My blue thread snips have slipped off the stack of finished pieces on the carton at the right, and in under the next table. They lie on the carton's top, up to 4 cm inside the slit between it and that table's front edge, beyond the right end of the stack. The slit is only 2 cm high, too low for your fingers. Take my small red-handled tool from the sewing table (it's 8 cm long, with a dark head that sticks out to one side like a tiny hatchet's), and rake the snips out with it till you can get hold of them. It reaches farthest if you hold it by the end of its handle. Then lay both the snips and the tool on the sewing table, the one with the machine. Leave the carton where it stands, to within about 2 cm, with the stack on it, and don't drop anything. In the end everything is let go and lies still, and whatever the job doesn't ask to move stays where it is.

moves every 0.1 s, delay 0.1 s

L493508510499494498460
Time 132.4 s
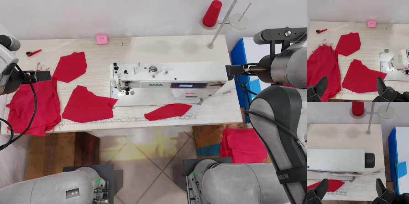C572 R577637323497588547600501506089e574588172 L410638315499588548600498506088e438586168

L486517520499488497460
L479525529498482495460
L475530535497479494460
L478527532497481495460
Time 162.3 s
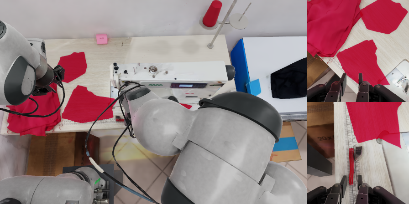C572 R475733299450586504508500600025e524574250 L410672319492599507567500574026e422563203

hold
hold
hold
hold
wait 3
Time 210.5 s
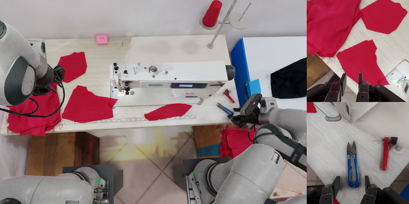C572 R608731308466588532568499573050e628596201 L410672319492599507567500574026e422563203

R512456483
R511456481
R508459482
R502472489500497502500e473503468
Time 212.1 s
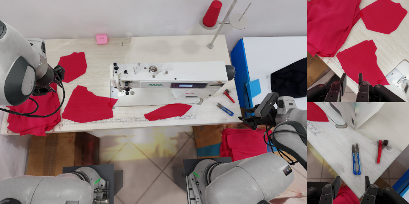C572 R612714303465588532568500574050e613594184 L410672319492599507567500574026e422563203

R502501499
hold
hold
hold
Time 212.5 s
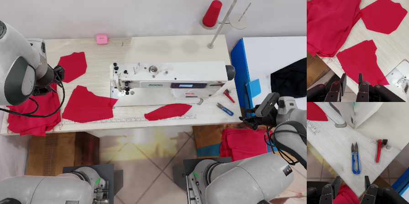C572 R613714302465588532568500574050e613594184 L410672319492599507567500574026e422563203

hold
hold
hold
hold
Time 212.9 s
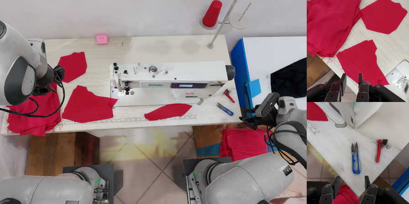C572 R613714302465588532568500574050e613594184 L410672319492599507567500574026e422563203

hold
hold
hold
hold
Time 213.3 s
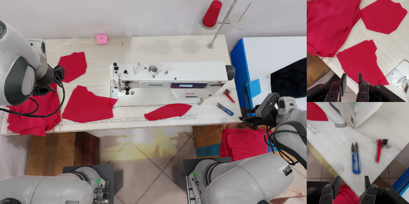C572 R613715302465588532568500574050e613594184 L410672319492599507567500574026e422563203

hold
hold
hold
hold
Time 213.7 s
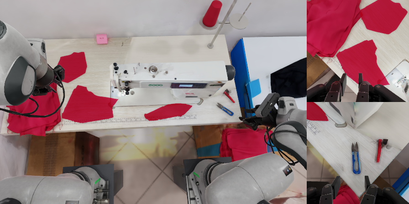C572 R613715302465588532568500574050e613595184 L410672319492599507567500574026e422563203

done
